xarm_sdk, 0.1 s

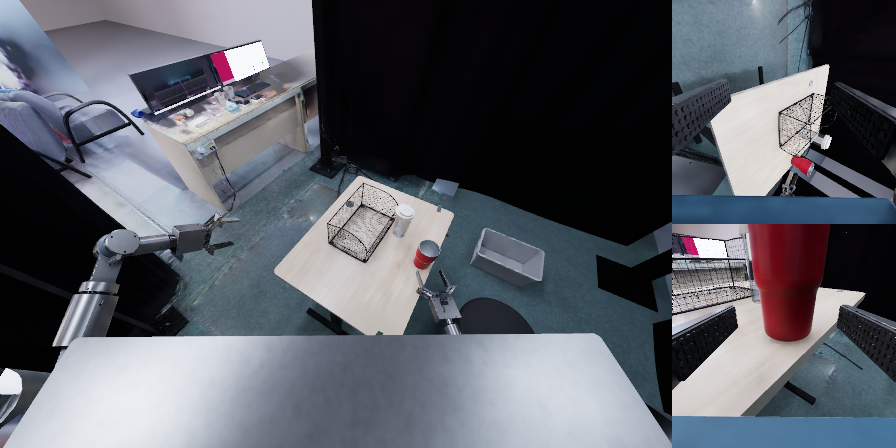R 503 -389 51, 99 6 -11, 6 -100 1, 92. L 572 382 250, 61 -49 -62, 50 -36 78, 92. Base. Camera 53 -2 944, 62 0 -78, -1 -100 -1
right.set_servo_cartesian([503.0, -389.5, 50.8, 177.1, -83.7, 6.5])
right.set_gripper_position(839)
left.set_servo_cartesian([572.3, 382.1, 250.3, 128.3, 1.3, 52.6])
left.set_gripper_position(839)
base.move(0.0, 0.0, 0.0)

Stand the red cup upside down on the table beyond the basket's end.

right.set_servo_cartesian([504.7, -390.6, 49.2, 176.3, -83.9, 7.2])
left.set_servo_cartesian([571.9, 382.1, 249.8, 128.7, 2.8, 53.1])
